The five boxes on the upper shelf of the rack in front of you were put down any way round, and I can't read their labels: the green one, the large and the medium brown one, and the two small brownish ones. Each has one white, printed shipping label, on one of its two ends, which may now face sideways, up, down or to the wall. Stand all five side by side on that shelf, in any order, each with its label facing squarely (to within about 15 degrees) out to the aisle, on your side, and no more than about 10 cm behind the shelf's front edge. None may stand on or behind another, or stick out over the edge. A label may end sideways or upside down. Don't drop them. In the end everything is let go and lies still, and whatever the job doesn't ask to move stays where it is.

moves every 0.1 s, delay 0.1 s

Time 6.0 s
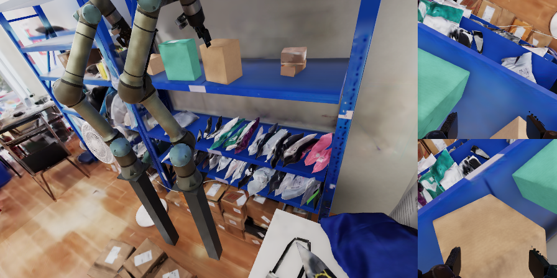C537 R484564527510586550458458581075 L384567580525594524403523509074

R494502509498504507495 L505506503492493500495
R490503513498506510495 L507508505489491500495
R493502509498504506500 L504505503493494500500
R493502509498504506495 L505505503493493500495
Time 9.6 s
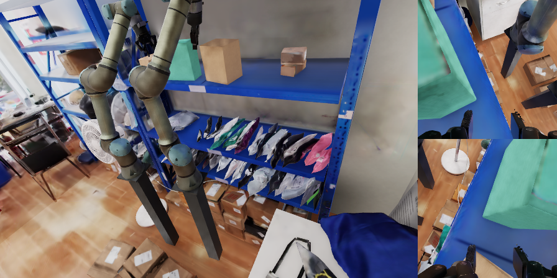C537 R470572551481595526515477596044 L398580588524593471420502440044

R498501501 L502501501498498500500
R499500502498502501500 L501501501498498500500
R499500501 L501502501497498500500
R498500502498502501500 L501501501497498500500
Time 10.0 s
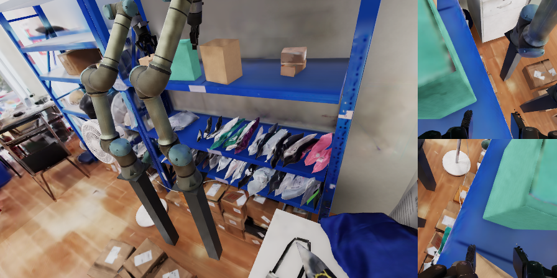C537 R469572551481595525517479596044 L398580588524592469421500439044

R498501502 L501501501498498500500
R498501502 L501501501499498500500
hold
hold
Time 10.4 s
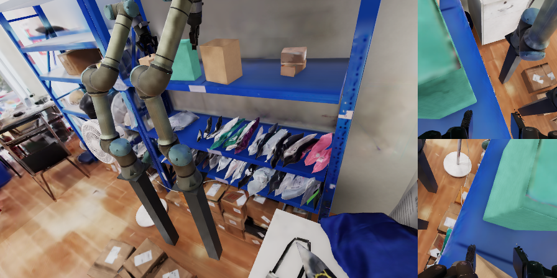C537 R469573552480595523519481596044 L399581589525591467423498437044

hold
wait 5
R499503504496504501500 L502502502495496500500
R497507508492507501500 L505504504491492500500
R496508509492508501500 L506505505490491500500
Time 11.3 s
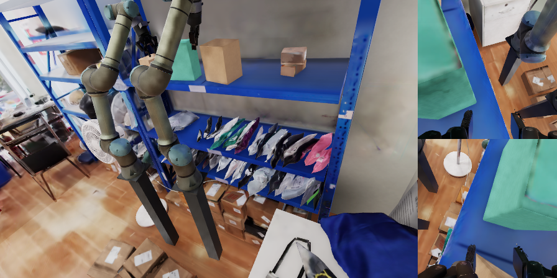C537 R468573553481596521522483596044 L399581589526590465425496434044

R496509509492508500500 L507506505491491500500
R498509510492509500500 L507507506490490501500
R499509510492508500500 L506507506490491501500
R500509509492507501500 L506507506489491501500
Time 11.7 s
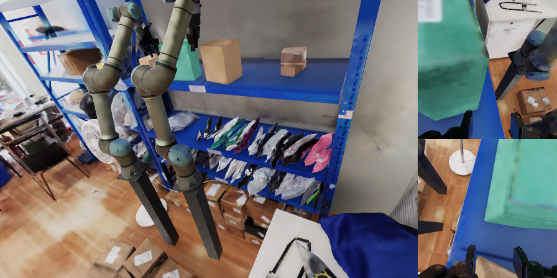C537 R467577557482598513532493594044 L401583591531585457433487427044

R500510510491507501500 L506506505489491500500
R500509509492507501500 L506506505490492501500
R501509509492506501500 L506506505490492501500
R502510509492506501500 L507506506489492501500
